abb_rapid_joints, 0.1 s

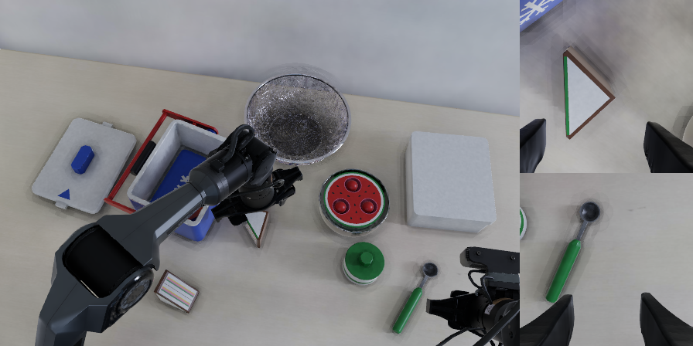R joints 9 67 -39 2 46 -2, 244 -295 147, 33 0 -94, 0 -100 -1, 46. L joints -29 120 -97 -2 64 -66, 381 56 99, 8 -7 -99, 60 -79 10, 69. Camera 8 -3 963, 45 7 -89, 16 -99 0
T_ROB_R: MoveAbsJ [8.8,66.7,-39.1,1.9,45.9,-1.7], vmax, fine, tool0;
T_ROB_R: g_MoveTo 46.0;
T_ROB_L: MoveAbsJ [-29.1,120.3,-97.3,-2.3,63.6,-66.4], vmax, fine, tool0;
T_ROB_L: g_MoveTo 68.6;

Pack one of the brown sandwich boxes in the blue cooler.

T_ROB_R: g_MoveTo 45.6;
T_ROB_L: MoveAbsJ [-29.1,121.3,-98.0,-1.2,64.4,-67.3], vmax, fine, tool0;
T_ROB_L: g_MoveTo 69.2;
